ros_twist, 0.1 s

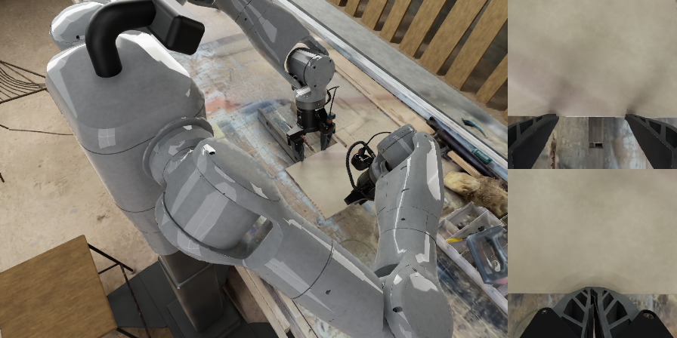R 394 -193 84, 3 24 -97, 100 -9 0, 0. L 407 -4 87, -2 -26 -96, -100 8 0, 69. Camera -105 -416 840, 36 49 -79, 81 -59 1

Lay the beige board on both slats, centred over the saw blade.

right_twist: {linear: {x: 0.073, y: 0.193, z: 0.000}, angular: {x: 0.01, y: 0.03, z: 0.00}}
right_gripper: {position: 0.000}
left_twist: {linear: {x: 0.077, y: 0.194, z: -0.003}, angular: {x: 0.02, y: 0.00, z: -0.03}}
left_gripper: {position: 0.070}
